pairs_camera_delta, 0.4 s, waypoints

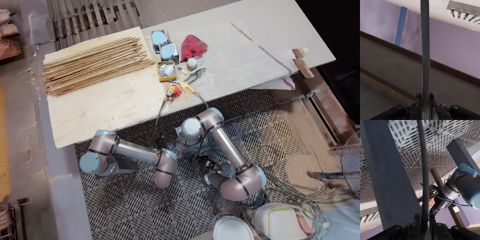R 149 332 1563, -83 -37 42, -56 60 -57, 17. L -174 126 1601, -8 -99 -12, -96 4 26, 13. Camera 1247, 0 -28 -96

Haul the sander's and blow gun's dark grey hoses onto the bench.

R: position x=+1 y=+1 z=+0 rotation rx=-0.5 ry=+0.0 rz=+0.0 grip=-16 | L: position x=+0 y=+0 z=+0 grip=-13
